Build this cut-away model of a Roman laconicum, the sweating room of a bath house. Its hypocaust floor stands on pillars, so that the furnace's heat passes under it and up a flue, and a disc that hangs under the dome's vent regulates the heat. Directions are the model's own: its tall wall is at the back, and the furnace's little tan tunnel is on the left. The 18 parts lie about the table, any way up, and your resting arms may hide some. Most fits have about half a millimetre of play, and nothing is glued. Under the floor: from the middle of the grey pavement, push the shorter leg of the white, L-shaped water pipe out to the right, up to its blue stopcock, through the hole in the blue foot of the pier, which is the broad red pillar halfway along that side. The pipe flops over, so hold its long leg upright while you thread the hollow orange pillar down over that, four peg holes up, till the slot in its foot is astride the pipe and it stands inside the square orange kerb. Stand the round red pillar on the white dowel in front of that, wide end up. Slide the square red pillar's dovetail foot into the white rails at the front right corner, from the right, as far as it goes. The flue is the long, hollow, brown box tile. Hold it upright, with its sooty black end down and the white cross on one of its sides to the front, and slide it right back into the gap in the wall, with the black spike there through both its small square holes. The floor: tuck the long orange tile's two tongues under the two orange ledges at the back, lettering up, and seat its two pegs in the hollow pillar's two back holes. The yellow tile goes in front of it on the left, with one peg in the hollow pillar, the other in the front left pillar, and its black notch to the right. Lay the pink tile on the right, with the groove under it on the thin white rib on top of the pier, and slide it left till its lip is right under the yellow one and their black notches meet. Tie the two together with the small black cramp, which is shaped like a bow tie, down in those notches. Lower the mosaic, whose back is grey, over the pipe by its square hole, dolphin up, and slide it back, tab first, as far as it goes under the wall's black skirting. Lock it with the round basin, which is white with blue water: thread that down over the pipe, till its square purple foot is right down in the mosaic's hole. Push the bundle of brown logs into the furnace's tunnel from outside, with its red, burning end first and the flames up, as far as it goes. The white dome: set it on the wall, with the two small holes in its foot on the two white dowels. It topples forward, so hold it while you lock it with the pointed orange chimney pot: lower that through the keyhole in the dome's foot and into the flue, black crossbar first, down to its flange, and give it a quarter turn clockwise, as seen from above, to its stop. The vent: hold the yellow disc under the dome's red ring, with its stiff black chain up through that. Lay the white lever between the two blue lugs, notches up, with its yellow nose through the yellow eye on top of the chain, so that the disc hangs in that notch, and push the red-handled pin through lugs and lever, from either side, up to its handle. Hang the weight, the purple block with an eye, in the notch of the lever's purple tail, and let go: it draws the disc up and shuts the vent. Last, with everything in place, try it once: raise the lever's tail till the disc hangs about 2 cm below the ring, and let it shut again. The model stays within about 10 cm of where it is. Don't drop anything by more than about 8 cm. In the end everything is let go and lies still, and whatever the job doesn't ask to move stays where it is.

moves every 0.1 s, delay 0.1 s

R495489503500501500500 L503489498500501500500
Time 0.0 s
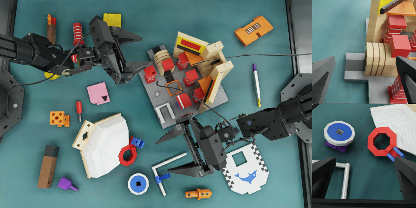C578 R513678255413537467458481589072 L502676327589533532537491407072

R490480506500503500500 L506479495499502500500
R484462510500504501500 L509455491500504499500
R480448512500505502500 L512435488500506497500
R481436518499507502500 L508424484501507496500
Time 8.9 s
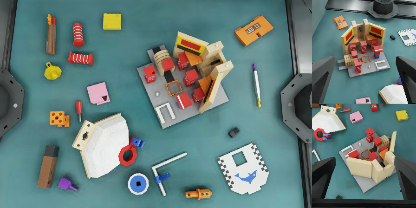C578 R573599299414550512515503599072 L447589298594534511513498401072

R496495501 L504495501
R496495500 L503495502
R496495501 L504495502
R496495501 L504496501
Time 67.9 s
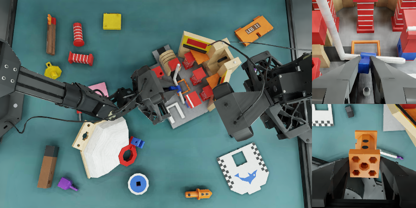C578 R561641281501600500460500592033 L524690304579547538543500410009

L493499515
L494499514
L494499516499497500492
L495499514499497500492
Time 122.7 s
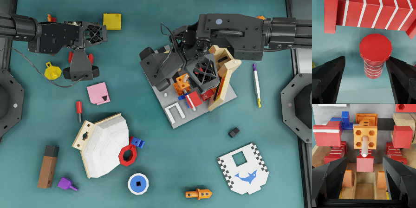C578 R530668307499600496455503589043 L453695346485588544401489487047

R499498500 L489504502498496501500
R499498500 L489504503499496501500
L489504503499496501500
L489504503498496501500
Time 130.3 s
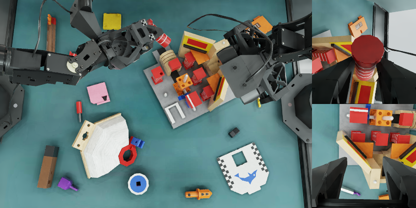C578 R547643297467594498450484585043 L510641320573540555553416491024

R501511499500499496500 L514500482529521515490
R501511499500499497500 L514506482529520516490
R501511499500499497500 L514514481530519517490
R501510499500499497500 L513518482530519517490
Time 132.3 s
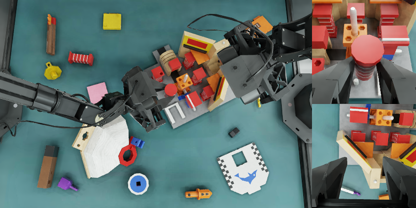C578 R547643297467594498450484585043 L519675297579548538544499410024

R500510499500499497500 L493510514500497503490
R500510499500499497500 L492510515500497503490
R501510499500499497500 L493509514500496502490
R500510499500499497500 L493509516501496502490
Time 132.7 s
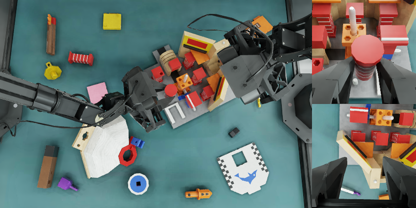C578 R547643297467594498450484585043 L519675297579548538544499410024

R500511499500499496500 L493509515501496502490
R501510499500499497500 L493509515500496502490
R501510499500499497500 L492510515500496503490
R500510499500499497500 L493510515500497503490
R500510499500499497500 L493510514500496503490
R500510499500499497500 L493510515500496503490
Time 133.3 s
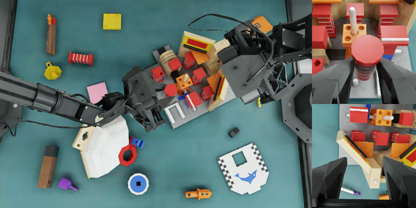C578 R547643297467594498450484585043 L519675297579548538544498410024

R500510499500499497500 L492510516500496503490
R500510499500499497500 L493509516501496502490
R500510499500499497500 L493509515501497502490
R501510499500499497500 L493509515501497502490
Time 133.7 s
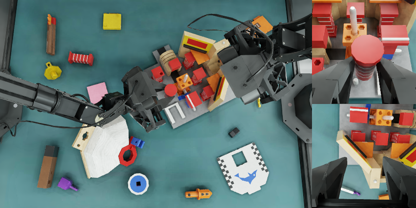C578 R547643297467594498450484585043 L519675297579548538544499410024

R501511499500499496500 L493509515500496503490
R500510499500499497500 L493510515500496503490
R500510499500499497500 L493509515500496502490
R500510499500499497500 L493510515500496502490
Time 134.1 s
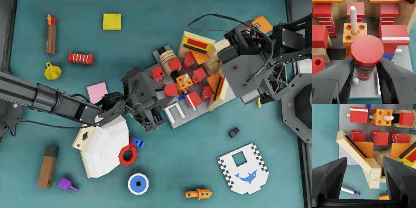C578 R547643297467594498450484585043 L519675297579548538544499410024

R500510499500499497500 L493509515500496502490
R500510499500499497500 L493509516500496503490
R500510499500499497500 L493509515500496503490
R500511499500499496500 L493509515500496503490
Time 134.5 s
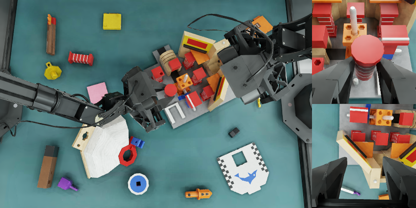C578 R547643297467594498450484585043 L519676297579549538544499410024

R500510499500499497500 L494509515500497502490
R500510499500499497500 L494510514501497502490
R500511499500499496500 L493510515500496502490
R501510499500499497500 L493510515500496502490
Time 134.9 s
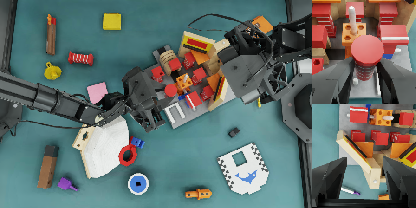C578 R547643298467594498450484585043 L519676297579548538544499410024

R500510499500499497500 L493510516500496502490
R500510499500499497500 L493512516500496503490
R500510499500499497500 L493513515500496503490
R500510499500499497500 L492515516500496503490
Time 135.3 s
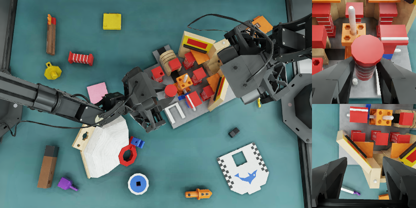C578 R547643298467594498450484585043 L519676297579548538544499410024

R500511499500499496500 L500500500500500500490
R500511499500499496500 L500500500
R500510499500499497500 L499501503
R500510499500499497500 L498502510
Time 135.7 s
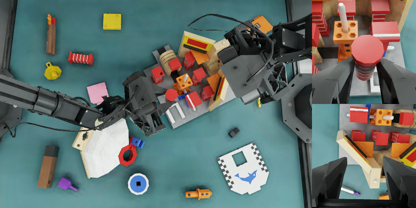C578 R547643298467594498450484585043 L520676293580548535541499409024

R500511499500499497500 L497503515500496501490
R500510499500499497500 L497503516500496501490
R500510498500499497500 L497502515500496501490
R500510499500499497500 L497502515500496501490
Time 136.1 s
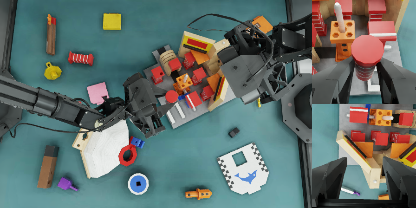C578 R547643298467594498450484585043 L520676293580548535541498409024

R501511499500499496500 L498503516500496501490
R500510499500499497500 L498502515500497500490
R500510499500499497500 L497503515500497501490
R501511499500499496500 L497503515500496501490
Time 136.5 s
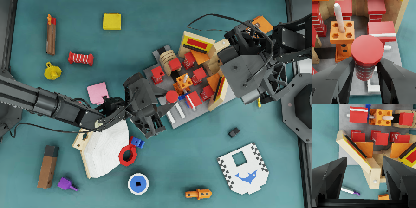C578 R547643298467594498450484585043 L520676293581548535540498409024

R500510499500499497500 L496503516500496501490
R500510499500499497500 L497503515500496501490
R500511499500499496500 L497502516500496500490
R500511499500499496500 L497502515500496500490
R500510499500499497500 L497502516500496501490
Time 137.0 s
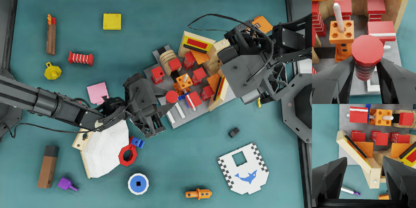C578 R547643298467594498450484585043 L520676293581548535540498409024

R500510499500499497500 L497503517500496501490
R500510498500499497500 L497503517500496501490
R500510499500499497500 L497503516500496501490
R500510499500499497500 L496504516500496501490
R500511499500499496500 L497503516500496501490
R500510499500499497500 L497503516500496501490
R500510499500499497500 L497503516500496501490
R500510499500499497500 L497503516500496501490
R500510499500499497500 L497503516500496501490
R500510499500499497500 L497502516500496500490
R500511499500499496500 L497502516500496500490
R500510499500499497500 L497503516501496501490
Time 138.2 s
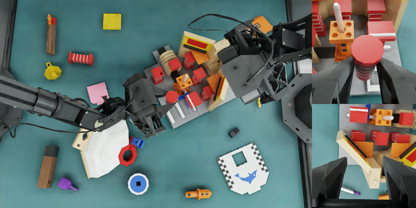C578 R547643298467594498450484585043 L520676293581548535540498408024

R500510499500499497500 L496503516500496501490
R500511499500499496500 L496504516500496501490
R500510499500499497500 L495505522499496500490
R500510499500499497500 L493507528499496501490
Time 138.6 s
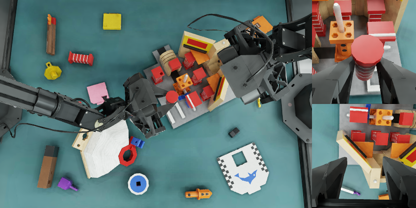C578 R547643298467594498450484585043 L520676292581548534540498408024

R500511499500499496500 L492508528499496502490
R500510499500499497500 L490508531499495502490
R500510498500499497500 L490509530498495501490
R500510499500499497500 L489508529498495501490
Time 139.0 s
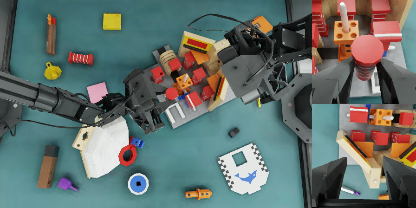C578 R547643298467594499450484585043 L520677296581549533540496408024

R500511498500499496500 L490506526499495501490
R500511498500499496500 L491507525500495501490
R500511498500499496500 L491508524499496501490
R500510499500499497500 L491510524499496501490
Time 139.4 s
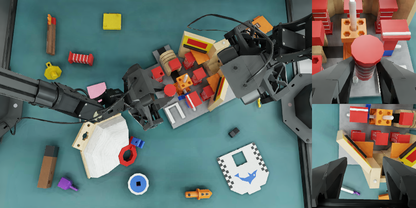C578 R547643297467594499450484585043 L519678298581548532539495408024

R500510499500499497500 L491509524500495502490
R500511499499499496500 L492510522500495502490
R500511499499500497500 L492512520500495502490
R500510499500500497500 L492512520500495502490
